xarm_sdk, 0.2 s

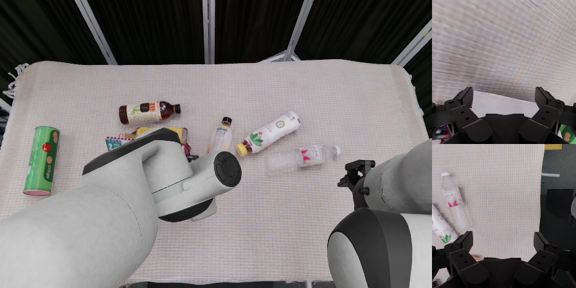R 335 -247 311, 3 0 -100, -100 -1 -3, 85. L 405 134 53, 4 48 -88, -42 81 42, 85. Camera 238 -5 856, 37 2 -93, 6 -100 0
right.set_servo_cartesian([335.2, -246.8, 310.7, -178.5, 0.0, -89.6])
right.set_gripper_position(849)
left.set_servo_cartesian([405.1, 134.5, 53.1, 154.5, 13.3, -158.9])
left.set_gripper_position(850)

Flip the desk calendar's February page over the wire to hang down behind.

left.set_servo_cartesian([389.6, 135.4, 82.0, 147.1, 15.6, -161.3])
